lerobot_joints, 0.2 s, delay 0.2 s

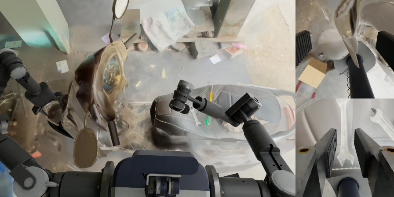R joints -31 93 34 -102 32 132 90, 421 -120 496, 33 -17 -93, -39 -92 2, 22. L joints 3 35 -34 -101 85 -121 93, 345 482 625, 0 0 -100, 65 -76 0, 74. Camera -47 34 1623, 42 2 -91, 4 -100 0
{"right_j1.pos": -31.4, "right_j2.pos": 93.3, "right_j3.pos": 34.5, "right_j4.pos": -101.7, "right_j5.pos": 31.8, "right_j6.pos": 132.1, "right_j7.pos": 89.7, "right_grip.pos": 30, "left_j1.pos": 2.6, "left_j2.pos": 35.0, "left_j3.pos": -34.0, "left_j4.pos": -100.6, "left_j5.pos": 85.3, "left_j6.pos": -121.2, "left_j7.pos": 92.9, "left_grip.pos": 100}

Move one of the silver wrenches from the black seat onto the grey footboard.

{"right_j1.pos": -23.8, "right_j2.pos": 101.5, "right_j3.pos": 33.9, "right_j4.pos": -101.3, "right_j5.pos": 41.0, "right_j6.pos": 132.4, "right_j7.pos": 86.4, "right_grip.pos": 23, "left_j1.pos": 2.6, "left_j2.pos": 35.0, "left_j3.pos": -34.0, "left_j4.pos": -100.6, "left_j5.pos": 85.3, "left_j6.pos": -121.2, "left_j7.pos": 92.9, "left_grip.pos": 100}
